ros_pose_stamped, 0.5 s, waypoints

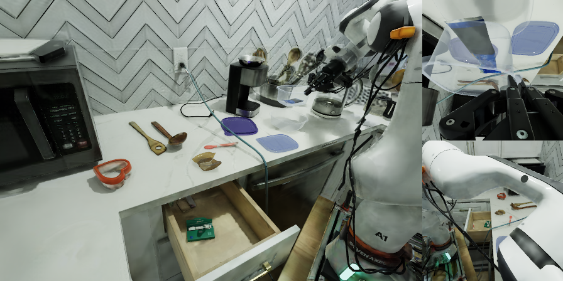R 354 -421 188, 39 63 -67, -88 47 -6, 5. Camera 137 527 468, 52 -67 -54, -77 -64 5
pose: {position: {x: 0.3535, y: -0.4207, z: 0.1878}, orientation: {x: -0.480, y: 0.779, z: 0.182, w: 0.361}}
gripper: {position: 0.0051}

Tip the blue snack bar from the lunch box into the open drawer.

pose: {position: {x: 0.3902, y: -0.3224, z: 0.1925}, orientation: {x: -0.458, y: 0.818, z: 0.244, w: 0.247}}
gripper: {position: 0.0002}
